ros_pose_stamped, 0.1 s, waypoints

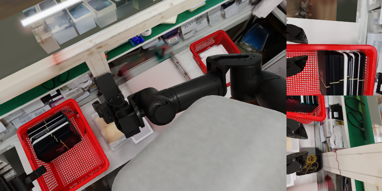R 407 80 140, 59 19 -79, 9 -98 -17, 27. L 283 394 86, 27 -14 -95, 8 -98 17, 26. Camera 149 38 889, 26 -13 -96, -45 -89 0
right_pose: {position: {x: 0.4074, y: 0.0797, z: 0.1398}, orientation: {x: -0.945, y: -0.015, z: -0.313, w: 0.094}}
right_gripper: {position: 0.0275}
left_pose: {position: {x: 0.2830, y: 0.3941, z: 0.0863}, orientation: {x: 0.987, y: 0.053, z: 0.130, w: 0.077}}
left_gripper: {position: 0.0263}

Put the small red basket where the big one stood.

right_pose: {position: {x: 0.4064, y: 0.0262, z: 0.1390}, orientation: {x: -0.943, y: -0.012, z: -0.320, w: 0.090}}
right_gripper: {position: 0.0276}
left_pose: {position: {x: 0.2859, y: 0.3951, z: 0.0964}, orientation: {x: 0.987, y: 0.051, z: 0.134, w: 0.077}}
left_gripper: {position: 0.0279}
